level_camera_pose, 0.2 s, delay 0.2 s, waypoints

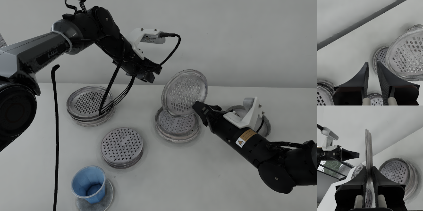R 119 352 340, -53 14 84, 62 74 26, 12. L -24 345 455, 48 83 30, 78 -25 -57, 16. Camera 496, 2 71 70, 100 -3 0
R530588335447514584562574526012 L494586364548583530578475443016

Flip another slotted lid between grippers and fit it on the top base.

R530588335449514585585525547000 L494588363548583528578474443016
